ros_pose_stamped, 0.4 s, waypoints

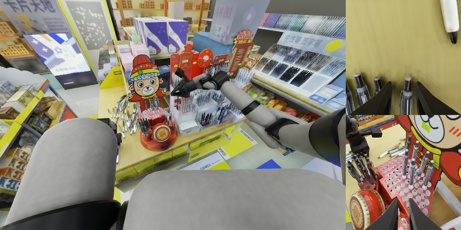R 579 46 332, 12 84 -53, 99 -15 -1, 11. L 446 414 14, 13 4 -99, 27 -96 0, 24. Base. Camera 64 63 676, 71 -3 -71, -2 -100 2
right_pose: {position: {x: 0.5791, y: 0.0463, z: 0.3317}, orientation: {x: -0.662, y: -0.569, z: -0.367, w: 0.320}}
right_gripper: {position: 0.0106}
left_pose: {position: {x: 0.4455, y: 0.4139, z: 0.0139}, orientation: {x: -0.988, y: -0.137, z: -0.067, w: 0.010}}
left_gripper: {position: 0.0242}
base: {forward: 0.0000, left: 0.0000, turn_left: 0.000}

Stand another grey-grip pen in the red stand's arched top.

right_pose: {position: {x: 0.5799, y: 0.0453, z: 0.3316}, orientation: {x: -0.664, y: -0.568, z: -0.367, w: 0.320}}
right_gripper: {position: 0.0111}
left_pose: {position: {x: 0.4475, y: 0.4119, z: 0.0119}, orientation: {x: -0.988, y: -0.137, z: -0.067, w: 0.007}}
left_gripper: {position: 0.0230}
base: {forward: 0.0000, left: 0.0000, turn_left: 0.001}
